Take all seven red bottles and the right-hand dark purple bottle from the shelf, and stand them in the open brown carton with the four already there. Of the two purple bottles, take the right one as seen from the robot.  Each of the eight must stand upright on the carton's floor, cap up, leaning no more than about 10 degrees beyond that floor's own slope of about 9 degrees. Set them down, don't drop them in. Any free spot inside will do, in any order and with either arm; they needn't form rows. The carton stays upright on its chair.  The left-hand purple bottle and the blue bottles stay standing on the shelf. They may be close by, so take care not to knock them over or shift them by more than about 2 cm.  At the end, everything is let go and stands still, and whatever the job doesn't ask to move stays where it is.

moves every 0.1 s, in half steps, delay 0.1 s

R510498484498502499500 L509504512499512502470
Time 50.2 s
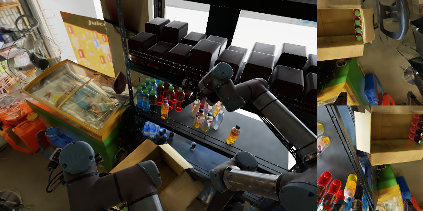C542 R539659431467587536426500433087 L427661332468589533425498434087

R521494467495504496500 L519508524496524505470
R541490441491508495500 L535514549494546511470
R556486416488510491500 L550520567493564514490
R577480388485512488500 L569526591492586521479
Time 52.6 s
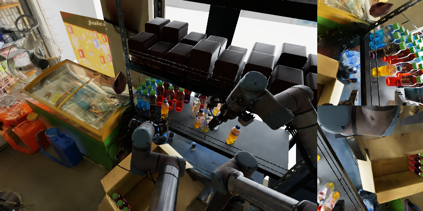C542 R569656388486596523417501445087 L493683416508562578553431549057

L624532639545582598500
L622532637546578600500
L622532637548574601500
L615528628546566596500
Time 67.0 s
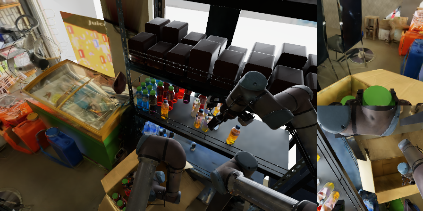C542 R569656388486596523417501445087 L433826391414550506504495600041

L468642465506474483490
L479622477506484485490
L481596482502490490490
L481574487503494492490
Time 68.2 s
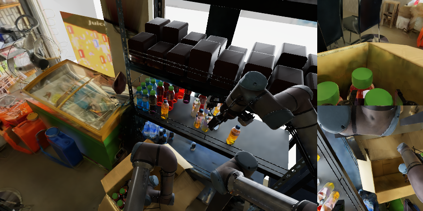C542 R569656388486596523417501445087 L428849386418557498492492599058

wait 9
L516486508492508497500
L532474516487518495500
L560446533482530491500
L583424547483538489500
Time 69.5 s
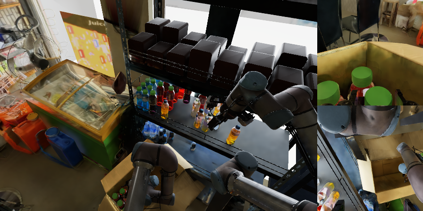C542 R569656388486596523417501445087 L430847387419558499496496600058

L603396568488546487500
L614376584493548485500
L617362600495552485500
L615352610497554486500
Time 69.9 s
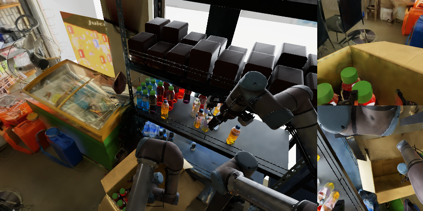C542 R569656388486596523417501445087 L442835396423563511515501599058

L610344619498556489500
L606340624497558490500
L600338628498560493500
L595336631500560496500
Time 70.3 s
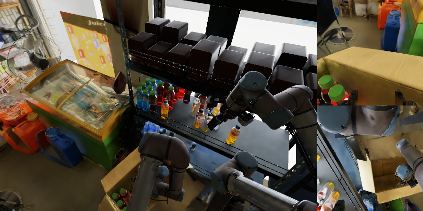C542 R569656388486596523417501445087 L455817410431567527537501593058

L590334633499560497500
L587332634500560500500
L587332634501560503500
L584330635503560503500
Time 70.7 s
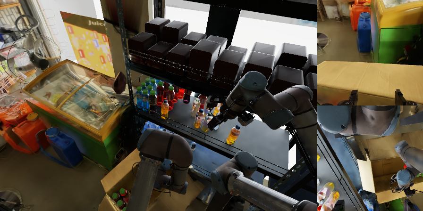C542 R569656388486596523417501445087 L466798426440568543559501581058

L586330636505560504500
L584328635507560505500
L584328635509558505500
L583326633511558506500
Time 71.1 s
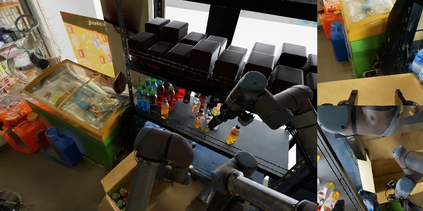C542 R569656388486596523417501445087 L476778442452567557577501564058

L583326633512558507500
L584324631514556507500
L584324631516556508500
L585322629519554507500
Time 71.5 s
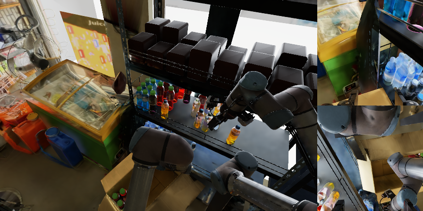C542 R569656388486596523417501445087 L487758458466563570590500544058

L585322629519554507500
L585322627521554506500
L583324627521552506500
L584324625522550504500
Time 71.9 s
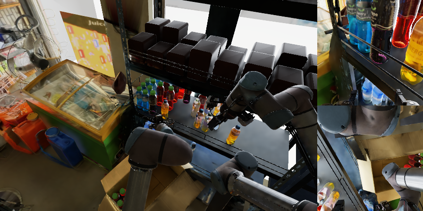C542 R569656388486596523417501445087 L497737473481556581597500522058

L581338621520546503500
L577350616520542503500
L572372612516538502500
L569388608515534501500
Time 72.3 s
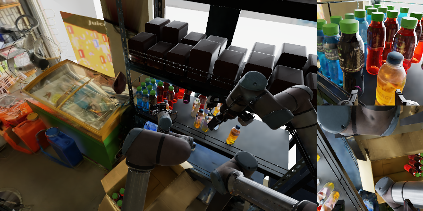C542 R569656388486596523417501445087 L507718488497549587600500504058

L567414608510530502500
L566430610508528501500
L562446604504524500500
L555460599503520499500
